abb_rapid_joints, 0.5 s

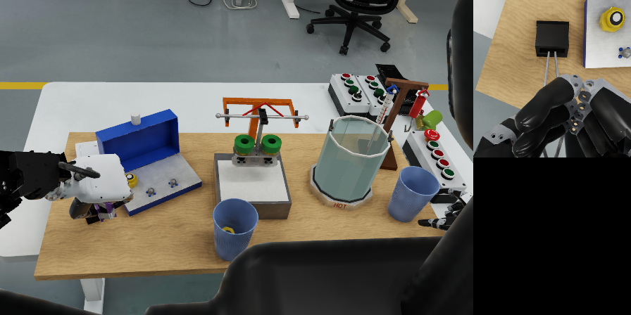R joints -14 -34 76 99 -83 -16 -13, 394 -347 69, 64 73 -24, 75 -66 0, 89, tips -47 105 183, -42 207 190, -54 128 145, -73 134 134, -93 140 125. L joints -64 74 -4 -92 131 9 -28, 383 310 114, 6 3 -100, 41 -91 0, 22, tips 35 109 189, 37 169 201, 41 122 149, 63 127 142, 84 130 134. Camera -116 200 742, 70 -16 -70, -12 -99 10
T_ROB_R: MoveAbsJ [-13.6,-34.3,76.0,98.7,-82.8,-15.7,-13.3], vmax, fine, tool0;
T_ROB_R: g_MoveTo 88.8;
T_ROB_R: Set_thumb [-47.4,105.4,182.9];
T_ROB_R: Set_index [-42.4,207.1,189.6];
T_ROB_R: Set_middle [-53.8,128.1,145.0];
T_ROB_R: Set_ring [-73.1,133.6,134.2];
T_ROB_R: Set_little [-92.6,139.5,124.5];
T_ROB_L: MoveAbsJ [-64.3,74.0,-3.5,-92.4,131.2,8.7,-28.4], vmax, fine, tool0;
T_ROB_L: g_MoveTo 22.2;
T_ROB_L: Set_thumb [34.5,109.4,189.5];
T_ROB_L: Set_index [37.0,169.0,200.8];
T_ROB_L: Set_middle [41.3,122.0,148.7];
T_ROB_L: Set_ring [62.8,126.8,141.7];
T_ROB_L: Set_little [83.8,130.4,134.5];

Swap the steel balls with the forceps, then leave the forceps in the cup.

T_ROB_R: g_MoveTo 93.6;
T_ROB_R: Set_thumb [-47.4,106.1,182.8];
T_ROB_R: Set_index [-42.8,206.3,190.1];
T_ROB_L: MoveAbsJ [-76.8,52.6,-5.2,-70.0,102.4,-21.8,-33.7], vmax, fine, tool0;
T_ROB_L: g_MoveTo 30.4;
T_ROB_L: Set_middle [41.3,122.0,148.6];
